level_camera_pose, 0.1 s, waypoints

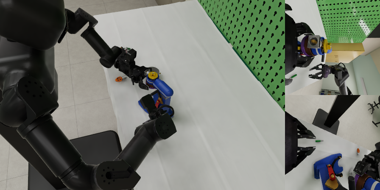R 20 959 555, -31 86 40, 84 5 54, 28. L 56 885 761, 74 -1 -68, -68 -1 -74, 72. Camera 1050, 0 79 61, 100 0 0
R505740389469586540584505554028 L514721440574499432432499426072

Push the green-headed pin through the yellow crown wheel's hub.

R504744387469587539584506554028 L514721440574499432432499426061
